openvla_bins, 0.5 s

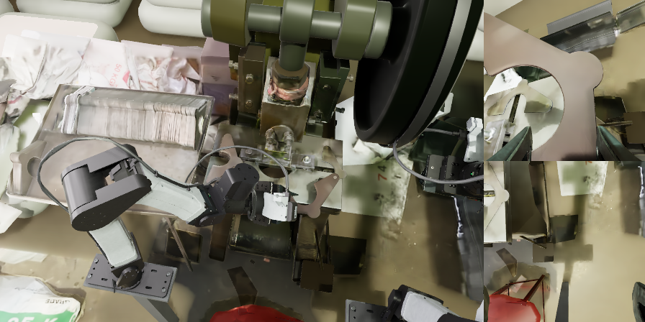R 408 43 700, 5 13 99, 98 19 -8, 98. L 122 105 872, 89 9 45, -7 100 -6, 44. Camera 874, 0 -57 -82

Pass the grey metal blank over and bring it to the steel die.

112 172 142 128 126 137 255 126 126 117 157 148 140 85
